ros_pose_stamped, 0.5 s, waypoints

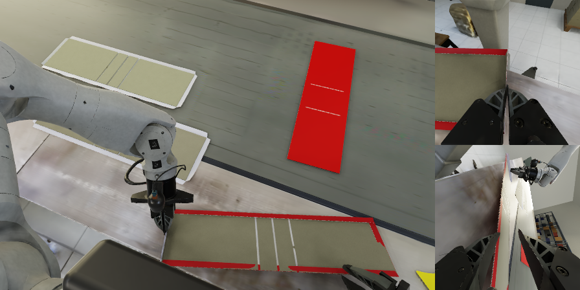R 248 -285 86, 37 85 -38, 46 19 87, 41. L 186 144 46, -60 -25 -76, -38 92 0, 2. Camera 91 -41 771, 45 19 -87, 38 -93 0
right_pose: {position: {x: 0.2485, y: -0.2854, z: 0.0859}, orientation: {x: 0.310, y: 0.771, z: 0.556, w: 0.020}}
right_gripper: {position: 0.0411}
left_pose: {position: {x: 0.1861, y: 0.1438, z: 0.0460}, orientation: {x: 0.183, y: -0.921, z: 0.067, w: 0.337}}
left_gripper: {position: 0.0017}

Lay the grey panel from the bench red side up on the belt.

right_pose: {position: {x: 0.2539, y: -0.2823, z: 0.0905}, orientation: {x: 0.307, y: 0.768, z: 0.561, w: 0.020}}
right_gripper: {position: 0.0421}
left_pose: {position: {x: 0.1900, y: 0.1440, z: 0.0509}, orientation: {x: 0.182, y: -0.908, z: 0.071, w: 0.371}}
left_gripper: {position: 0.0000}
